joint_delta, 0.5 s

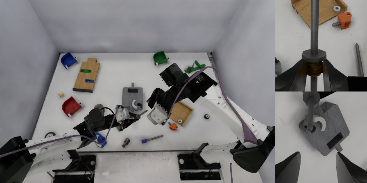R joints 40 78 83 -72 -30 -108, 200 -65 245, -6 60 -80, 46 72 51, 42. L joints -50 64 18 39 23 7, 177 6 156, 31 -94 -12, -95 -30 -7, 20. Camera -109 9 852, 53 -2 -85, -2 -100 1

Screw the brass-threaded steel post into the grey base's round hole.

R501503492487486504499 L503507498514506498480
